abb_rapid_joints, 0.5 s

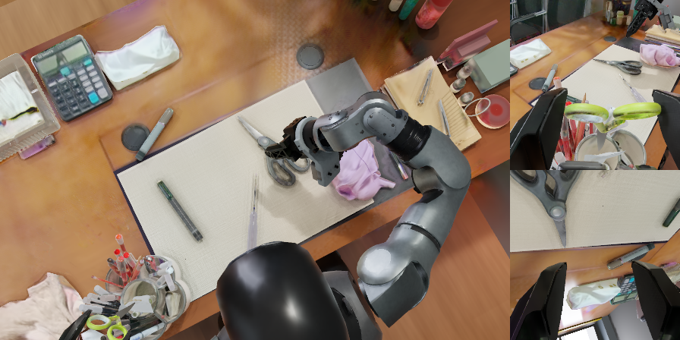R joints -58 -66 25 -6 -48 -68 43, 280 -110 132, 30 43 -85, -33 88 34, 46. L joints 88 56 66 -19 -89 -24 -83, 110 248 252, 59 -78 -22, -79 -61 1, 61. Camera 107 15 944, 18 -8 -98, -42 -91 0
T_ROB_R: MoveAbsJ [-57.6,-65.6,24.9,-6.3,-47.6,-68.5,42.8], vmax, fine, tool0;
T_ROB_R: g_MoveTo 45.6;
T_ROB_L: MoveAbsJ [87.8,55.6,65.7,-19.0,-88.7,-24.4,-82.8], vmax, fine, tool0;
T_ROB_L: g_MoveTo 60.6;

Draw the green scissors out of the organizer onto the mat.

T_ROB_R: MoveAbsJ [-56.7,-71.5,20.1,-5.8,-59.9,-80.7,42.6], vmax, fine, tool0;
T_ROB_R: g_MoveTo 46.1;
T_ROB_L: g_MoveTo 20.4;
